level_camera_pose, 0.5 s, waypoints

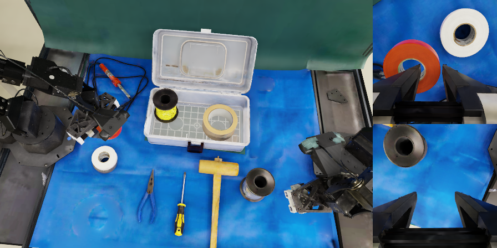R 296 662 151, -5 97 25, 97 -1 26, 49. L -231 763 350, 8 99 -9, -58 -3 -82, 23. Camera 849, 2 90 44, 100 -2 0
R574666288495597525597499526049 L442691338508599491442497418023

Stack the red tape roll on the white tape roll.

R574666288495597525597499526050 L440689337507599491442497419006
